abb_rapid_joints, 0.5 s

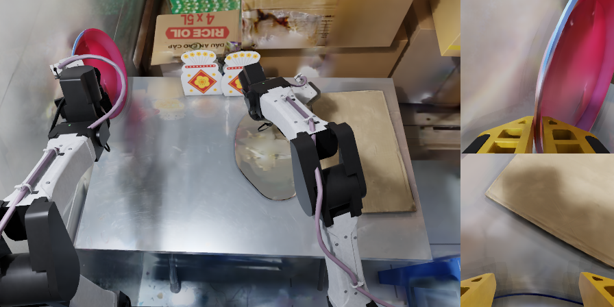R joints 19 135 106 -51 41 71, 495 -168 42, 35 -57 -74, -83 -55 3, 62. L joints 5 96 65 0 -25 -6, 472 346 187, 73 50 -47, 50 -85 -14, 5. Camera -12 -27 825, 46 4 -89, 1 -100 -4
T_ROB_R: MoveAbsJ [19.4,134.7,106.2,-51.2,41.2,71.3], vmax, fine, tool0;
T_ROB_R: g_MoveTo 61.7;
T_ROB_L: MoveAbsJ [5.1,95.9,64.9,-0.4,-25.4,-6.4], vmax, fine, tool0;
T_ROB_L: g_MoveTo 4.6;

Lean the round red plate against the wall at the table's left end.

T_ROB_R: MoveAbsJ [20.2,138.0,109.6,-51.8,44.2,74.7], vmax, fine, tool0;
T_ROB_R: g_MoveTo 61.3;
T_ROB_L: MoveAbsJ [5.6,97.7,63.0,0.1,-27.2,-7.3], vmax, fine, tool0;
T_ROB_L: g_MoveTo 0.0;
